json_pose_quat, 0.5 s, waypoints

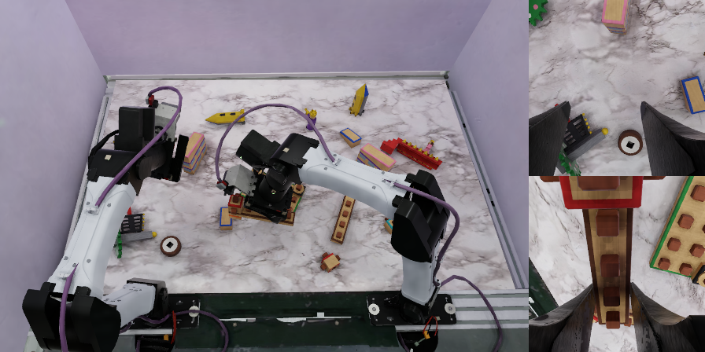R 205 21 115, -4 28 -96, 98 -19 -10, 31. L 295 276 201, 65 -7 -75, -23 -97 -11, 65. Camera -166 52 944, 50 -1 -87, -1 -100 0
{"right": {"position": [0.205, 0.021, 0.115], "rotation": [0.120, -0.768, -0.625, -0.072], "gripper": 0.031}, "left": {"position": [0.295, 0.276, 0.201], "rotation": [0.011, -0.927, 0.130, -0.352], "gripper": 0.065}}

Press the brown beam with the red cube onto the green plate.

{"right": {"position": [0.236, 0.015, 0.127], "rotation": [0.064, -0.905, -0.416, -0.062], "gripper": 0.000}, "left": {"rotation": [0.011, -0.927, 0.130, -0.351]}}
